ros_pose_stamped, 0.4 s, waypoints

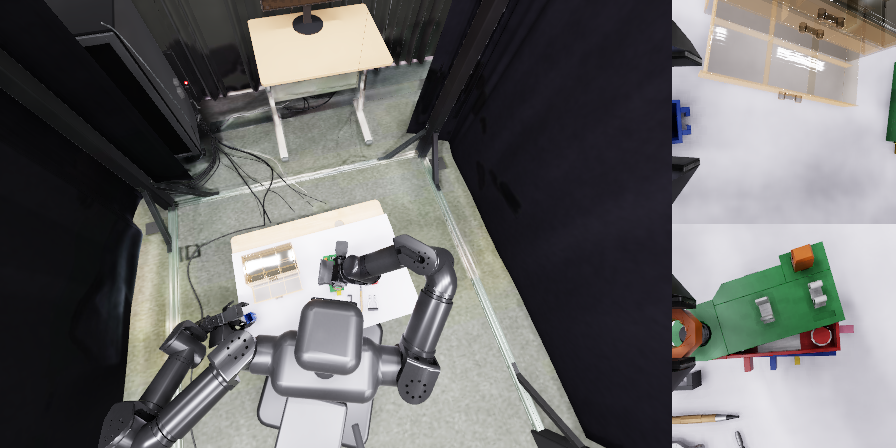R 281 -18 144, 0 0 -100, 0 -100 0, 35. L 119 345 96, 32 -49 -81, -88 -47 -6, 70. Camera 66 -6 1294, 38 2 -92, 8 -100 2
right_pose: {position: {x: 0.2807, y: -0.0184, z: 0.1440}, orientation: {x: 1.000, y: 0.000, z: -0.002, w: 0.002}}
right_gripper: {position: 0.0352}
left_pose: {position: {x: 0.1190, y: 0.3454, z: 0.0956}, orientation: {x: 0.812, y: -0.497, z: 0.275, w: 0.133}}
left_gripper: {position: 0.0705}

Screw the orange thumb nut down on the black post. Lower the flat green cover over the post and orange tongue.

right_pose: {position: {x: 0.2806, y: -0.0186, z: 0.1438}, orientation: {x: 1.000, y: 0.000, z: -0.002, w: 0.002}}
right_gripper: {position: 0.0000}
left_pose: {position: {x: 0.0974, y: 0.3658, z: 0.0889}, orientation: {x: 0.830, y: -0.457, z: 0.281, w: 0.153}}
left_gripper: {position: 0.0707}
